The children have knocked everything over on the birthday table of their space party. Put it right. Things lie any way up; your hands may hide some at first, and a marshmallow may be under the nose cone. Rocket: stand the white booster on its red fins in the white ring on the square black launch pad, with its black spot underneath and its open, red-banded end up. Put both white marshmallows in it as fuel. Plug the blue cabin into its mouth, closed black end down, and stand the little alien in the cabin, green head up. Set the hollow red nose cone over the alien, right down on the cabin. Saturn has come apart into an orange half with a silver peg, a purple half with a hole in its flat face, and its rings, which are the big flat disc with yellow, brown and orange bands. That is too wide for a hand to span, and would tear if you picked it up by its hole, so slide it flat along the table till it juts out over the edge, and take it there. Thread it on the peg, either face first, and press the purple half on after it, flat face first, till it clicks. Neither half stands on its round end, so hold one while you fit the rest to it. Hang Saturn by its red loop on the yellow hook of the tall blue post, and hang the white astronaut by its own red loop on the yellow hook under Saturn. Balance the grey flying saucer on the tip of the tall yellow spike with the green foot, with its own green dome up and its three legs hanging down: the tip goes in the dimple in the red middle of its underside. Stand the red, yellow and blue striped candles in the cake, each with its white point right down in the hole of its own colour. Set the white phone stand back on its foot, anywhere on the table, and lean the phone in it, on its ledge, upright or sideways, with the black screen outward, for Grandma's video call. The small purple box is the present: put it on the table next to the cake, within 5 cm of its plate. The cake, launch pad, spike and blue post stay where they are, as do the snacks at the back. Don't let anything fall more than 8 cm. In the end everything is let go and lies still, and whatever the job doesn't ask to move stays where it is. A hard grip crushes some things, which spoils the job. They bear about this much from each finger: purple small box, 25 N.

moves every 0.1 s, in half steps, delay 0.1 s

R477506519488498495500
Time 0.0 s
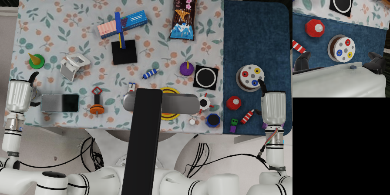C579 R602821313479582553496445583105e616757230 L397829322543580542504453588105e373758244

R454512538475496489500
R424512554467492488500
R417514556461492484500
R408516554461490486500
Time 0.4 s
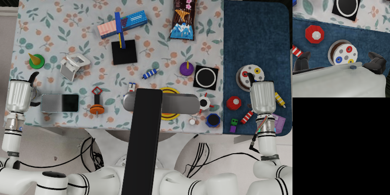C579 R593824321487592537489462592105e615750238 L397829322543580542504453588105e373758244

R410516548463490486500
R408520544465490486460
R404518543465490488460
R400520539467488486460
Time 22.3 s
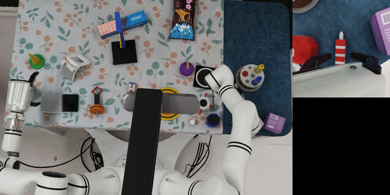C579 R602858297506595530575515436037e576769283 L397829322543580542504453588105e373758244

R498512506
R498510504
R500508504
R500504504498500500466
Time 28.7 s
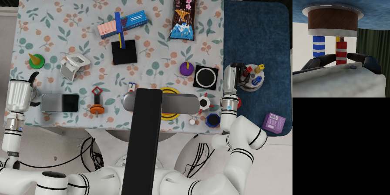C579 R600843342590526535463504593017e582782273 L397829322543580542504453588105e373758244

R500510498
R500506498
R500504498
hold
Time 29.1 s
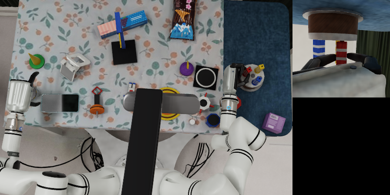C579 R600844342590526535463504593017e582784272 L397829322543580542504453588105e373758244

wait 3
R500502500500500500535
R500500500500500500535
R488496495500500500524
R476492491500500500507
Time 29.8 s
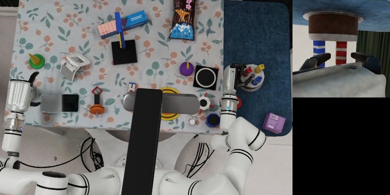C579 R600845341590526535463504593039e582783272 L397829322543580542504453588105e373758244

R468482492500502504500
R465476490502504508500
R484462493503510518500
R502454496501514526500
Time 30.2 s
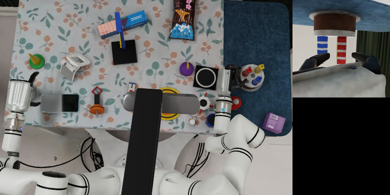C579 R594842339589530533464503593041e582780274 L397829322543580542504453588105e373758244

R530442497502520538500
R548444494502524548500
R559448481502528550500
R561460469502528552500
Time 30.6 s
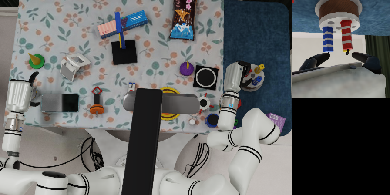C579 R599833337580555521479494597041e590767275 L397829322543580542504453588105e373758244

R562474453500528552534
R561478445500528552534
R559490429500528552519
R560498421500528550505
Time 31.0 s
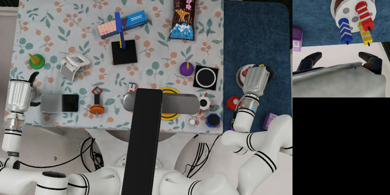C579 R610828327555583508502489599070e602751266 L397829322543580542504453588105e373758244

R558512407498528550500
R557518401500526550500
R551532395500522546500
R549542396498520540500
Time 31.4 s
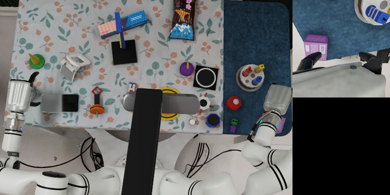C579 R621832308521598502525493597071e611741249 L397829322543580542504453588105e373758244

R536548414497514528500
R529546435499510518500
R512538467500504510500
R505532484
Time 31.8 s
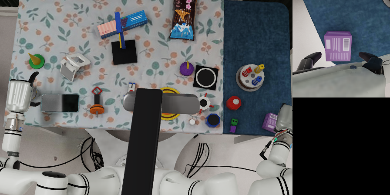C579 R627841292501600500536499593071e615740238 L397829322543580542504453588105e373758244

R498514500
R500504500
hold
hold
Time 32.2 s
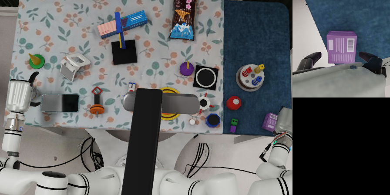C579 R627844291500600500536500593071e615743237 L397829322543580542504453588105e373758244

R504512500
R506526500
R504534498
R502530500
R502526500
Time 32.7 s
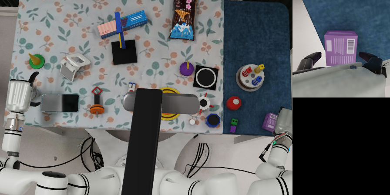C579 R628849291501600500536499593071e616747237 L397829322543580542504453588105e373758244

R500518500
R500516500
R500514500
R500516500
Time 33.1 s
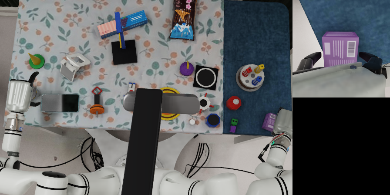C579 R629852291501600501536499593071e616751237 L397829322543580542504453588105e373758244

R500514500
R500512500
R500510500
R498506498498500502480
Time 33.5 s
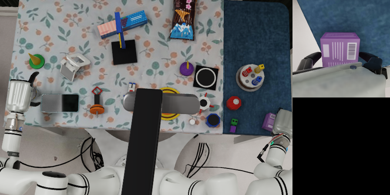C579 R629855292501600501536499593071e616753237 L397829322543580542504453588105e373758244

R498502498500500502480
R502500500500500500490
hold
hold
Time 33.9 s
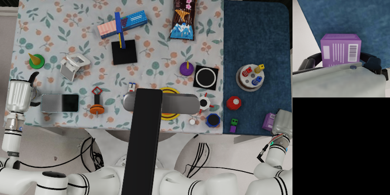C579 R629855291500600500536500593056e616753237 L397829322543580542504453588105e373758244

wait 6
R500486504
R500474506
R503466526
R506466544
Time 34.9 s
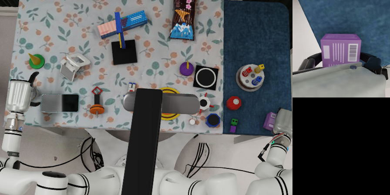C579 R629852292500600500536500593056e615750238 L397829322543580542504453588105e373758244

R507472574
R508480592
R509488610
R512492618
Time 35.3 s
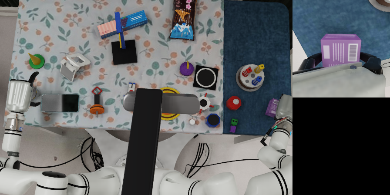C579 R631847310501600500536500593056e613747247 L397829322543580542504453588105e373758244

R507504608
R502512594
R501522564500502502500
R500522546
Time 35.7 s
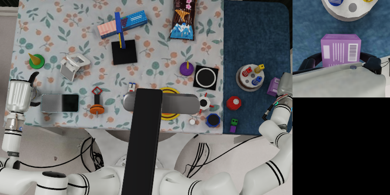C579 R633848327501600500536500593056e609749256 L397829322543580542504453588105e373758244

R499522522
R496518510
R496512502
R496504500
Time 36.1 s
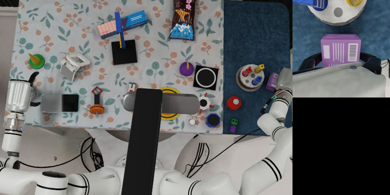C579 R633852332500600500536500593056e607753259 L397829322543580542504453588105e373758244

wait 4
R500504500
R500510500
R500514500
R498516500
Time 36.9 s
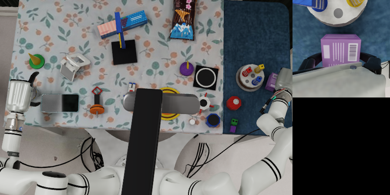C579 R633853332500600500536500593056e607754259 L397829322543580542504453588105e373758244

R500512500
R498508498
R500504498
hold
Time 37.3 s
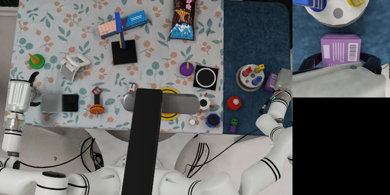C579 R633855332500600500536500593056e607756260 L397829322543580542504453588105e373759244

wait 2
R500502500500500500537 L506502506499492488500
R500500500500500500537 L513504511499486476500
R500488500500500500520 L521508519498480464500
R500476500500500500505 L523510523498474458500
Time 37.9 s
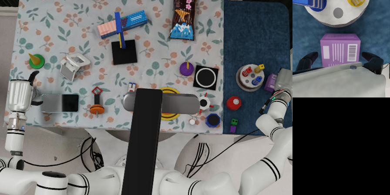C579 R633855332500600500536500593084e607755259 L398830323548576544493453588105e374761244

R498456498502498500500 L527510525498472452482
R494442494504496502500 L529510525498470448482
R481430481508490506500 L527510525498470448492
R472424465510484508500 L529510525498470448500
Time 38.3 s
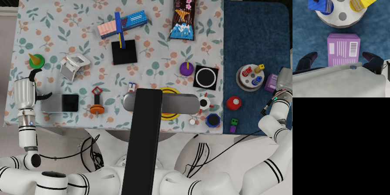C579 R631847330497600502534499594086e609748256 L403832328561558554461463584088e376769244

R455422446516476509500 L527510527498470450500
R445418439521470513500 L529510527498470448500
R437420431521466513500 L529514529498472452500
R437418429523464511500 L529516529498474454500
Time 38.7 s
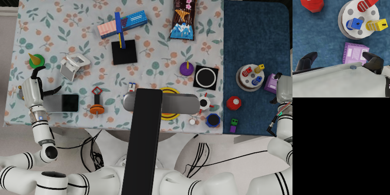C579 R620831320485598513519490598086e614737241 L409834333565536567434483574088e380778245

R443430437521468511500 L527520529498478464500
R451442446516474507500 L527522527499484474500
R466460462512482503500 L519520521501492486500
R479474473508488504500 L513516515502496494500
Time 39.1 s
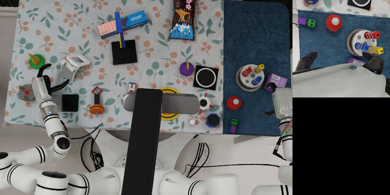C579 R609818309474594523501477597086e614731229 L414839338562523575423500564088e386786247

R491488486504494502500 L506508508
R500496494 L504502504
hold
hold
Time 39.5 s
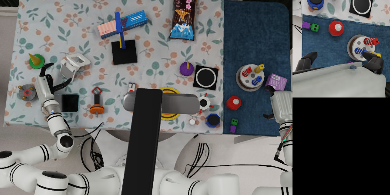C579 R607816306471593524498474597086e614730227 L415840339562521576423501563088e388789248

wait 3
L506508508
L511518514
L517524515
L515522513
L513518511
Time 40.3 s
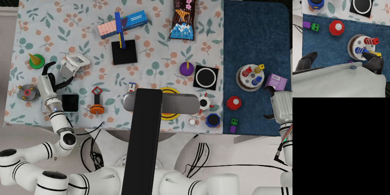C579 R607816306472593524498474597086e614730227 L417844342562521576422501563088e391791250

L508512510
L506510508
L506510508
L506512508
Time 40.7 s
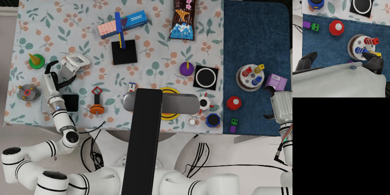C579 R607816306472593524498474597086e614730227 L418846344562521576422501563088e393793251

L506510506
L506508504
L504508504
L502504504500500500460
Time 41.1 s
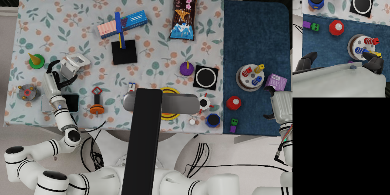C579 R607816306472593524498474597086e614730227 L419848345562521576422501563088e395794252

L502500502500500500460
L502500500500500500460
L500500500500500500460
L500500500500500500460
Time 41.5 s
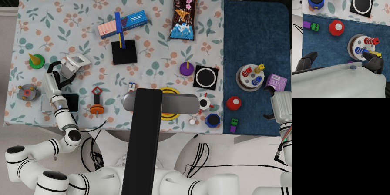C579 R607816306472593524498474597086e614730227 L420849345562521576422501563069e395794253

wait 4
L500482500498502502490
L500466502
L498450502497502512490
L500448502493504522490
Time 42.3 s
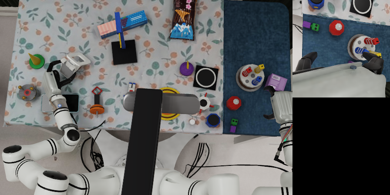C579 R607816306472593524498474597086e614730227 L420845345562525574423500564069e393792253

L504446504488508533490
L506450504482510541490
L508456506482512545490
L508464506480514547490
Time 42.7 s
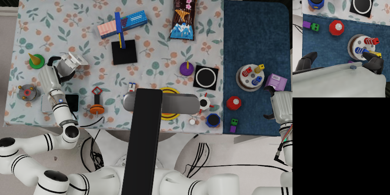C579 R607816306472593524498474597086e614730227 L421836345557549566430488570069e390785260

L508470506478514549490
L510472506480514549490
L512478505480514549490
L512482505480514549490
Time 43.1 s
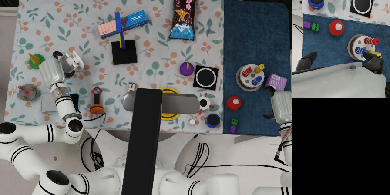C579 R607816306472593524498474597086e614730227 L423831346540577550444477580069e393777271

L514488505478514549490
L514492503478514551490
L512496503478514551490
L512502501478514551490
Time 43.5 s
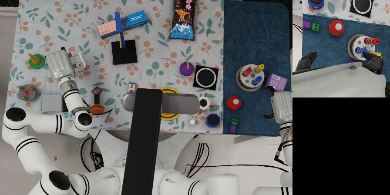C579 R607816306472593524498474597086e614730227 L425829347512593534463473589069e401771281

L512508501478514551490
L512512501478514551490
L512518503478514551490
L514520501478514551490
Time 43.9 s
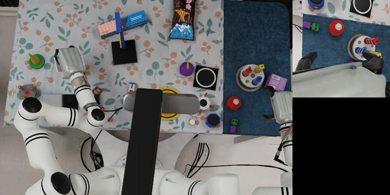C579 R607816306472593524498474597086e614730227 L427830347479596519481477596069e413768289

L514526501476516551490
L514530501476516551490
L512538501478514547490
L514546501482512541490
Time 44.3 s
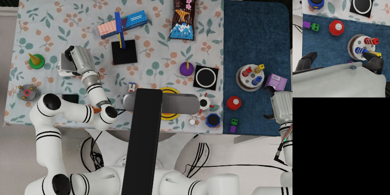C579 R607816306472593524498474597086e614730227 L429835348447584507497490599069e425770292

L510548500485510531490
L508546498489508523490
L502534498495504514490
L502524498498502506490
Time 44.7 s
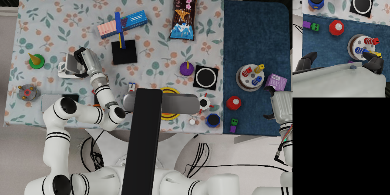C579 R607816306472593524498474597086e614730227 L431844348431573503504499600069e434776290

L500510500
hold
hold
hold
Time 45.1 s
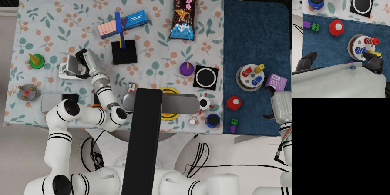C579 R607816306472593524498474597086e614730227 L431846348430572503505500600069e436778289

hold
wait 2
L498504500
L496508498
L496512498
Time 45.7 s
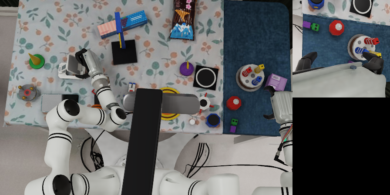C579 R607816306472593524498474597086e614730227 L431847348430571504505500600069e436778289

L498514498
L500510500
L500508500
hold
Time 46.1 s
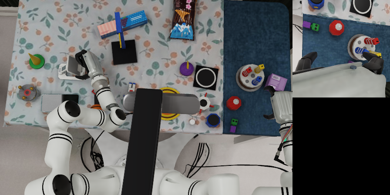C579 R607816306472593524498474597086e614730227 L430849347430571504505500600069e436780289

hold
hold
hold
L500500500500500500527
L500500500500500500527
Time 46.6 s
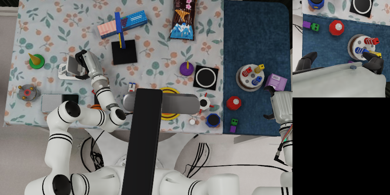C579 R607816306472593524498474597086e614730227 L430849347430571504505500600069e436780288

L508492500500500500522
L516484499500500500505
L524468501500500496500
L524458505500500492500
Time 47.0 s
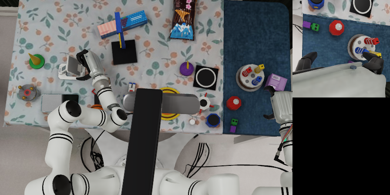C579 R607816306472593524498474597086e614730227 L432847347430571504505500600086e436778289

L510446510503500482500
L498440510503500474500
L470440505502500462500
L454444500504502452500
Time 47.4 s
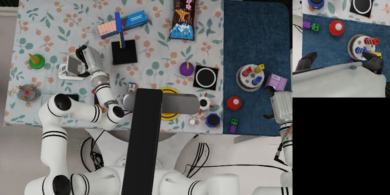C579 R607816306472593524498474597086e614730227 L434836348445583506507498600086e424767291

L437460481502500448500
L436474465499500446500
L433494441498498448500
L433504429498498448500
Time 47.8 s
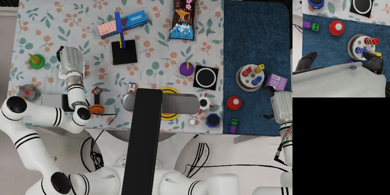C579 R607816306472593524498474597086e614730227 L424831343476597506506495600086e400755284

L436524411494498452500
L435536399492498458500e410464370
L449548400490498464500
L458554408493498470500
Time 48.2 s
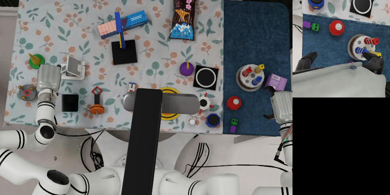C579 R607816306472593524498474597086e614730227 L411838324515599502501497600086e378749259

L473554431495500480500
L479550445495500488500
L499536472498500492500
L501528486
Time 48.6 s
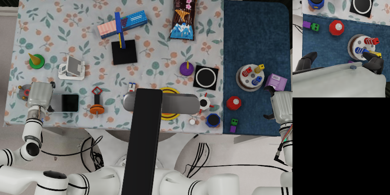C579 R607816306472593524498474597086e614730227 L407846314525597500500500600086e373751246

L506512498
L502504498
hold
hold
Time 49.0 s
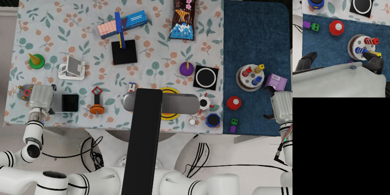C579 R607816306472593524498474597086e614730227 L408849312526597500500500600086e373755245

L504512500
L506524500
L510530500
L508528500
L508524500
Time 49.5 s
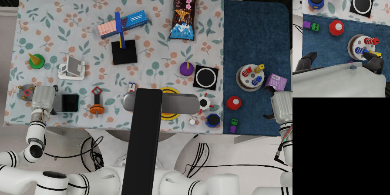C579 R607816306472593524498474597087e614730227 L409853313526597500500500600086e374758246

L506516500
L504514500
L504514502
L504514500
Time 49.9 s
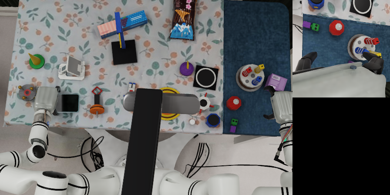C579 R607816306472593524498474597087e614730227 L410857313526597500500500600086e374762246

L504512500
L502510500
L502508500
L502504500500500500460
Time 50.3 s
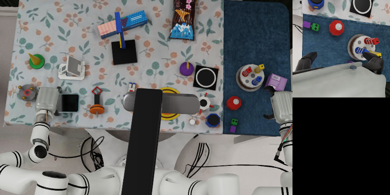C579 R607816306472593524498474597087e614730227 L411859312526597500500500600086e375764246

L500502500500500500460
L500500502500500500460
L500500500500500500460
L500500500500500500460
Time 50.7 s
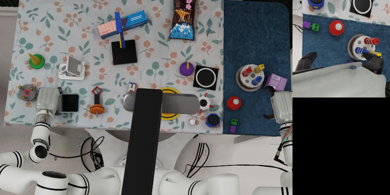C579 R607816306472593524498474597087e614730227 L411859312526597500501500600077e375765246

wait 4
L502482502
L506466504500500502490
L525446515502500510490
L541436528503500518490
